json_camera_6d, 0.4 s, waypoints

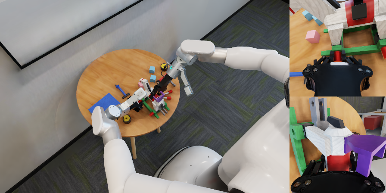R 49 -2 974, -55 74 39, -55 3 -84, 40. L -27 25 1020, 49 -22 84, 61 78 -15, 16. Camera 932, 0 -50 -86
{"right": {"position": [0.049, -0.002, 0.974], "rotation": [0.632, 0.671, -0.388, -0.547, 0.031, -0.837], "gripper": 0.040}, "left": {"position": [-0.027, 0.025, 1.020], "rotation": [0.622, -0.588, -0.516, 0.610, 0.778, -0.150], "gripper": 0.016}}

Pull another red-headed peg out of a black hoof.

{"right": {"position": [0.049, -0.002, 0.974], "rotation": [0.628, 0.673, -0.392, -0.547, 0.023, -0.837], "gripper": 0.000}, "left": {"position": [-0.037, 0.032, 1.016], "rotation": [0.623, -0.591, -0.513, 0.613, 0.776, -0.150], "gripper": 0.000}}
